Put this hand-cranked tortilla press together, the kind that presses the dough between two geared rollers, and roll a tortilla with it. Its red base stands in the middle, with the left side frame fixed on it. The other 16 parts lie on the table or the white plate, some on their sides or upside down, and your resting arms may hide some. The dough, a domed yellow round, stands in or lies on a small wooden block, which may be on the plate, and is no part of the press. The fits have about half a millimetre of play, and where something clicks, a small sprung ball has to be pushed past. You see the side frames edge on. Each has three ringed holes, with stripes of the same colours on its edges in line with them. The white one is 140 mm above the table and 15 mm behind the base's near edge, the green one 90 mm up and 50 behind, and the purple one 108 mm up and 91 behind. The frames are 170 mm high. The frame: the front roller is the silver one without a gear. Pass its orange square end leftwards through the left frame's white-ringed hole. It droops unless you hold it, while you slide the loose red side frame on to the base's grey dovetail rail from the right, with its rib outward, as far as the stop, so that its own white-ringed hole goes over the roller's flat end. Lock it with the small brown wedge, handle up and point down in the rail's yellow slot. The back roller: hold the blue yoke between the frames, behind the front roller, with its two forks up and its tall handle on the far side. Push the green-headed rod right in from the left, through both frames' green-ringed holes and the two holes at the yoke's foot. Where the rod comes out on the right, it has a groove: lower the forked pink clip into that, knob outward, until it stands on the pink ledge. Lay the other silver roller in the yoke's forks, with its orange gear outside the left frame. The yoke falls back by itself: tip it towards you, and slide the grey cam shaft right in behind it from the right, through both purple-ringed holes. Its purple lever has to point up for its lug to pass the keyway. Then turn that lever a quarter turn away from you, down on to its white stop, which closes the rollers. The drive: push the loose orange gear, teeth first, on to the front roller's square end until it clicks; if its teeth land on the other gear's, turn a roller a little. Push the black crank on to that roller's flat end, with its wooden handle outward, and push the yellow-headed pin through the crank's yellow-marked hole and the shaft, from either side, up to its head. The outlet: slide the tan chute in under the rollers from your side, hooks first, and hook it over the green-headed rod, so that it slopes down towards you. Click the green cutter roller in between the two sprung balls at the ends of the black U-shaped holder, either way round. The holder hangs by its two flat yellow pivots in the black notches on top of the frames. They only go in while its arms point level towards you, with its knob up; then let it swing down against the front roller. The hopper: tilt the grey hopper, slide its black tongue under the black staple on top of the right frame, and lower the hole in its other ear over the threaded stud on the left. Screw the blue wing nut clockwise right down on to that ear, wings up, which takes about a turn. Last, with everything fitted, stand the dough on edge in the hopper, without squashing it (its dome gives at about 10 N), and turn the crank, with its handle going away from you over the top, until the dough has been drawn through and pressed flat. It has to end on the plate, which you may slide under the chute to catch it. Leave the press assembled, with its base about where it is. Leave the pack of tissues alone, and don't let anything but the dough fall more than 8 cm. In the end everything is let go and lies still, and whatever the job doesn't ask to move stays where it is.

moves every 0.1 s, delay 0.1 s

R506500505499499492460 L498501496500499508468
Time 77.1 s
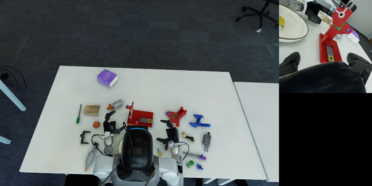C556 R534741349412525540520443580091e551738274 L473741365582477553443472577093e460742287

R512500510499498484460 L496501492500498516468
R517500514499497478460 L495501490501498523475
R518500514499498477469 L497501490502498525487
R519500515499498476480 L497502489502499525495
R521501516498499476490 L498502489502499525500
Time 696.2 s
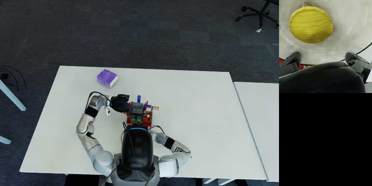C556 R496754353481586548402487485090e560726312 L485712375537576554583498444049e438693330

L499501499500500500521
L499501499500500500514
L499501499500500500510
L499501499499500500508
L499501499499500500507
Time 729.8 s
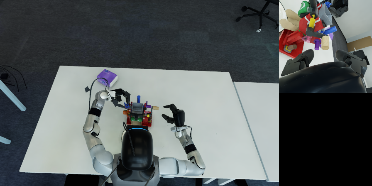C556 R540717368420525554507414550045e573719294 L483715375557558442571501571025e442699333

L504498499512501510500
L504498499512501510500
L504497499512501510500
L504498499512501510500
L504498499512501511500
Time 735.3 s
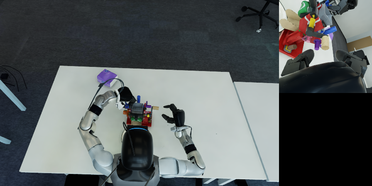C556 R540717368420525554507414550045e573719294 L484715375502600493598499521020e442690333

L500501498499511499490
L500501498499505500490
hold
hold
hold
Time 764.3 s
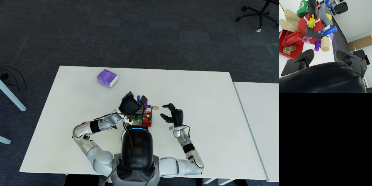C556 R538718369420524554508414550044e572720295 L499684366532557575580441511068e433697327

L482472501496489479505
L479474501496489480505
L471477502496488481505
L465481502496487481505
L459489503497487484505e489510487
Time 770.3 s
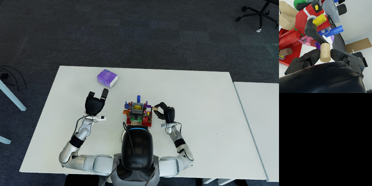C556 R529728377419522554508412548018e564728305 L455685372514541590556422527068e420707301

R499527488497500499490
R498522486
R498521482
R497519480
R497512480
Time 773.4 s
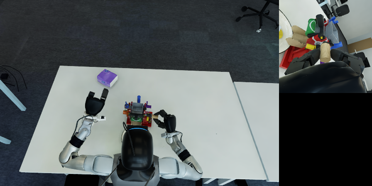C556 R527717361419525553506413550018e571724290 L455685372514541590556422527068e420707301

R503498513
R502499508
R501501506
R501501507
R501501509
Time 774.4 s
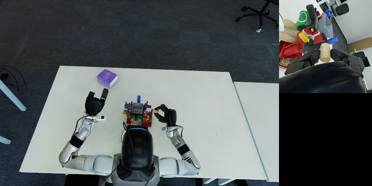C556 R528716368420525554507414550025e570725296 L455685372514541590556422527068e420707301

R499501500500500500514
R499500500500500500510
R499500500500500500508
R499499500500499501506
R498499499500499501506
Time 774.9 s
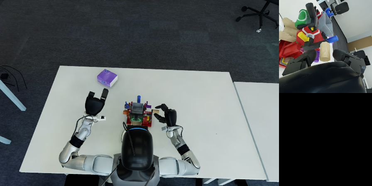C556 R528717368420525554507414550035e569725296 L455685372514541590556422527068e420707301

R498499499500499500505
R499500500500499500505
R499500500500499500505
R499500500500499500505
hold
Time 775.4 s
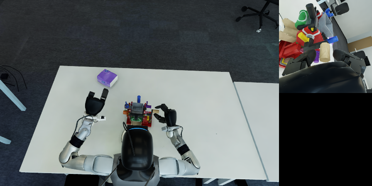C556 R528717368420525554507414550036e570724295 L455685372514541590556422527068e420707301

hold
R505498496
R511496493
R522493486
R527487481
R533486480
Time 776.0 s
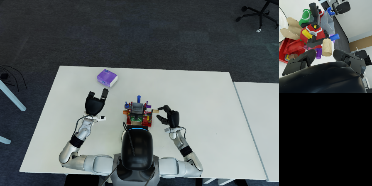C556 R536716363420528554506415553036e573720290 L455685372514541590556422527069e420707301

R533485482503499502500
R531487486503500502500
R522490492503501502500
R518492494
R517494494
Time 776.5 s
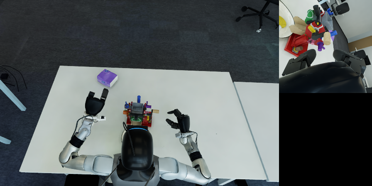C556 R545713358419525554507414550036e576714283 L455685372514541590556422527069e420707301

R518496493
R516495495
R513496496
R512497497
R511498496
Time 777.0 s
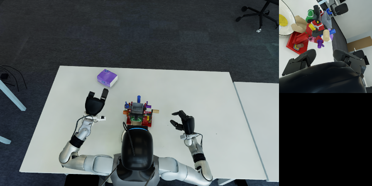C556 R551712355419525554507414550036e577712281 L455685372514541590556422527069e420707301

R511497497
R511497497
R509497498
R507499499
R505499500
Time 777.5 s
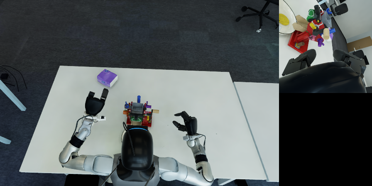C556 R553712354419524554507414550036e577711280 L455685372514541590556422527069e420707301

R504499500
R503499500
R503499500
R503499500
R503499500
R503499500
R503499500
R503499500
R502499500
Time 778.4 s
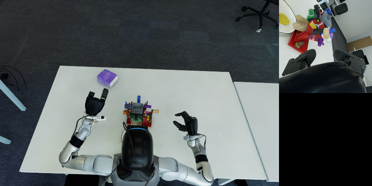C556 R554711354420524554507414550036e577711280 L455685372514541590556422527069e420707301

hold
hold
hold
hold
hold
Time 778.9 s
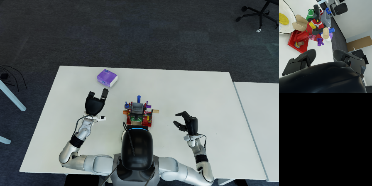C556 R554711354420524554508414550036e577711280 L455685372514541590556422527069e420707301

hold
hold
hold
hold
hold
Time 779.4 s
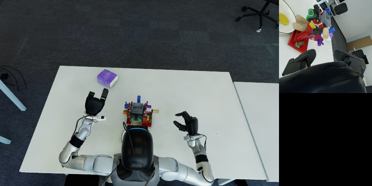C556 R554711354420524554508414550036e577711280 L455685372514541590556422527069e420707301

hold
hold
hold
hold
hold
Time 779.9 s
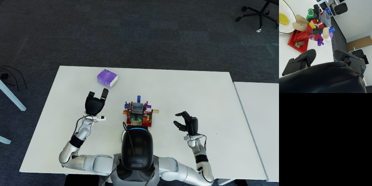C556 R554711354420524554508414550036e577711280 L455685372514541590556422527069e420707301

done
